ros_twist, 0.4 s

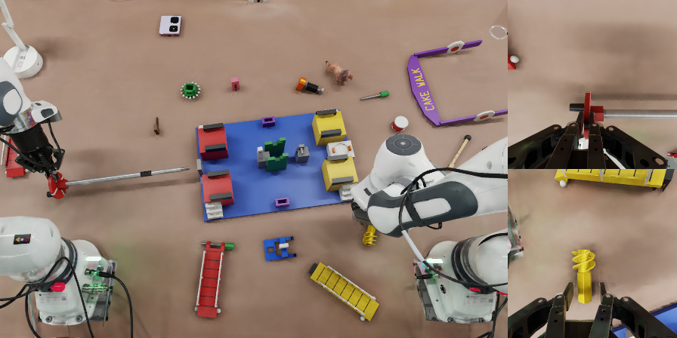R 122 -316 25, -27 -8 -96, 29 94 -16, 42. L 237 602 83, -50 -7 -87, 14 -99 0, 8. Camera -94 15 1027, 35 1 -94, 1 -100 -1

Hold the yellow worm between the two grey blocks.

right_twist: {linear: {x: 0.001, y: 0.001, z: 0.001}, angular: {x: 0.01, y: 0.00, z: 0.00}}
right_gripper: {position: 0.042}
left_twist: {linear: {x: 0.000, y: 0.000, z: 0.000}, angular: {x: 0.00, y: 0.00, z: 0.00}}
left_gripper: {position: 0.000}
